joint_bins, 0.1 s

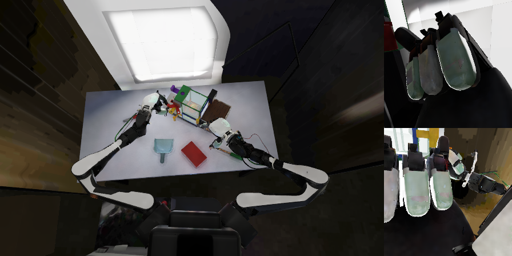R joints -28 -38 30 36 23 -89, 343 -70 175, -23 81 -54, -89 -40 -22, 96, tips 38 137 77, 43 12 85, 24 79 11, 36 79 -5, 51 78 -21. L joints 15 -46 52 -92 -28 113, 497 150 216, 24 -83 -50, 96 28 0, 16, tips 21 -95 65, 22 -52 69, 16 -78 7, 32 -76 -5, 50 -74 -17. Camera 6 18 1191, 35 0 -94, 1 -100 1

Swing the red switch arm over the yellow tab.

128 128 128 128 128 128 255 128 128 128 128 128 128 128 128 128 128 128 128 128 128 128 127 126 133 127 129 129 0 128 128 128 128 128 128 128 128 128 128 128 128 128 128 128
